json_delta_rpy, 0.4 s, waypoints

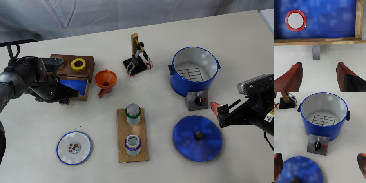R 236 -266 196, 76 11 -65, 14 -99 -1, 99. L 414 199 65, 18 -7 -98, -32 -95 1, 43. Camera -9 39 743, 50 -11 -86, -21 -98 0

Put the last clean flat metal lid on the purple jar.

{"right": {"position": {"x": 0.1, "y": 0.0, "z": 0.1}, "grip": 1.00}, "left": {"position": {"x": 47.3, "y": 13.4, "z": -6.6}, "rotation": {"roll": 1.0, "pitch": 0.4, "yaw": 1.4}}}
